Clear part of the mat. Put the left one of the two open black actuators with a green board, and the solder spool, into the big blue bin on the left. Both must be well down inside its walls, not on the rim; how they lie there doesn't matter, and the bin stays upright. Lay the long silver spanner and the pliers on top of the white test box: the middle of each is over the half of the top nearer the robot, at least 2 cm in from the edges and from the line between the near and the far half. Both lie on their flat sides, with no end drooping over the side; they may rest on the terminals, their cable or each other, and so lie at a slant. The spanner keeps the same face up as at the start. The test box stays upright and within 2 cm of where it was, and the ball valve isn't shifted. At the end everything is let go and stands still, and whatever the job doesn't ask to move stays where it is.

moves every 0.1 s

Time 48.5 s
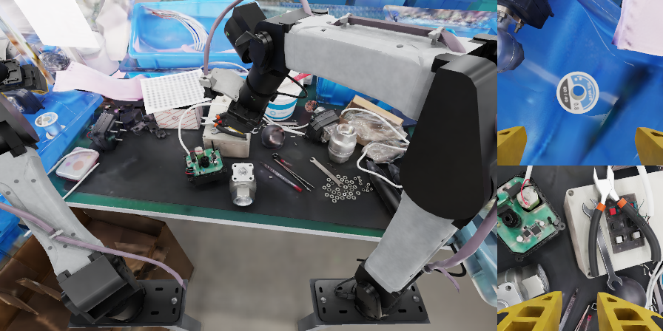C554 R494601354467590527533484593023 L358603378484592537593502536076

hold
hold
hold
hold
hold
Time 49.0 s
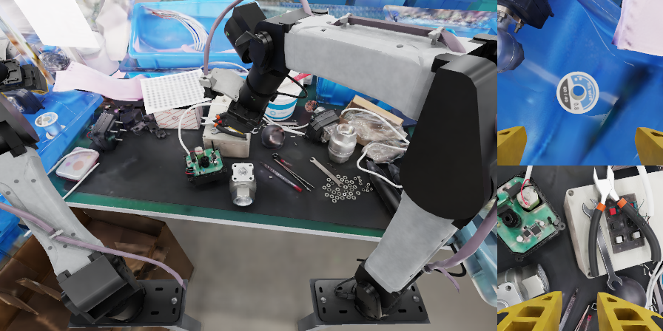C554 R494601354467590527533484593023 L358603378484592537593502536076

done
